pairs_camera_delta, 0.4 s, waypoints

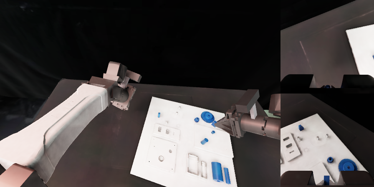R 316 126 484, -50 -5 86, 76 -50 41, 9. L -67 61 557, 26 15 96, 87 39 -30, 11. Camera 550, 2 -63 -78

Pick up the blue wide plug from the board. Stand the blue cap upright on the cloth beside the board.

R: position x=-65 y=+9 z=-22 rotation rx=+0.7 ry=-17.6 rz=-20.0 grip=-9 | L: position x=-129 y=-22 z=+27 rotation rx=+2.2 ry=-1.6 rz=-3.3 grip=-11
